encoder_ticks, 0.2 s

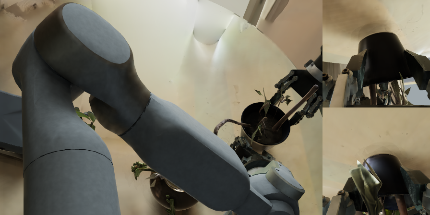R joints 31 50 -91 62 -136 -26 75, 488 -182 57, -32 47 -82, -83 -56 0, 50. L joints 156 86 -86 -113 69 7 72, 426 -120 53, 70 -28 -66, 51 84 19, 51. Camera -7 206 845, 55 -14 -82, -8 -99 12
2402,2620,1016,2751,496,1749,2902,50,3819,3021,1072,764,2832,2129,2869,51

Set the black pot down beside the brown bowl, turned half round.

2420,2615,1022,2779,511,1761,2922,50,3794,3015,1049,749,2827,2125,2876,50
